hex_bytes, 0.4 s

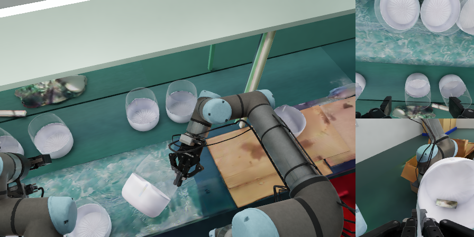R 2 943 384, -35 56 -75, -86 13 50, 7. L -448 807 378, -17 88 44, -94 0 -35, 88. Camera 1239, 0 82 57, 100 0 0

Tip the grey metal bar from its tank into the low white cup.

8017FD8027FC7F9803FFE800800800800800800000
